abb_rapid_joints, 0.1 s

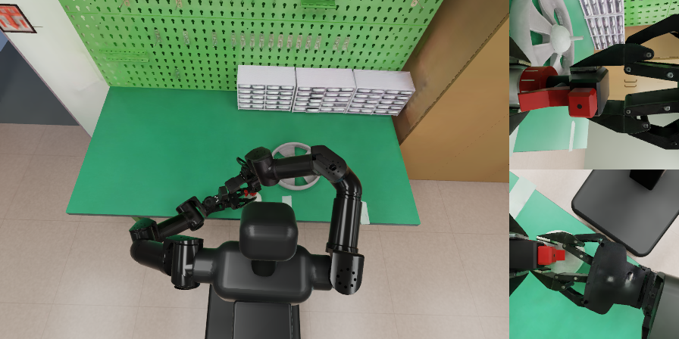R joints -108 -7 117 -102 -42 42 51, 401 45 212, 1 -1 -100, 79 61 0, 26. L joints -22 52 -68 -93 43 -24 -21, 400 47 136, 37 -92 -10, -93 -37 -1, 36. Camera -151 36 1397, 48 1 -88, 5 -100 2
T_ROB_R: MoveAbsJ [-108.0,-7.4,116.9,-101.9,-41.9,41.6,51.2], vmax, fine, tool0;
T_ROB_R: g_MoveTo 25.9;
T_ROB_L: MoveAbsJ [-22.0,51.7,-68.0,-93.2,42.5,-23.9,-20.9], vmax, fine, tool0;
T_ROB_L: g_MoveTo 35.9;

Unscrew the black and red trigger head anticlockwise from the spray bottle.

T_ROB_R: MoveAbsJ [-107.9,-10.3,120.3,-99.6,-23.8,14.1,59.3], vmax, fine, tool0;
T_ROB_R: g_MoveTo 0.0;
T_ROB_L: MoveAbsJ [-21.9,51.6,-68.1,-93.2,42.4,-23.8,-20.9], vmax, fine, tool0;
T_ROB_L: g_MoveTo 0.0;
